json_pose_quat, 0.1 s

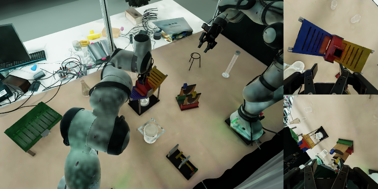R 486 -492 335, -18 72 -67, -42 -67 -61, 62. L 445 -3 323, 9 -15 -98, 56 -81 18, 63. Camera -189 381 1154, 52 -29 -80, -49 -87 0
{"right": {"position": [0.486, -0.492, 0.335], "rotation": [0.371, -0.898, 0.164, 0.170], "gripper": 0.062}, "left": {"position": [0.445, -0.003, 0.323], "rotation": [0.087, 0.951, 0.297, 0.020], "gripper": 0.063}}

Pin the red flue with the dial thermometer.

{"right": {"position": [0.471, -0.534, 0.338], "rotation": [0.341, -0.896, 0.204, 0.200]}, "left": {"position": [0.430, 0.013, 0.327], "rotation": [0.125, 0.929, 0.348, -0.003], "gripper": 0.062}}
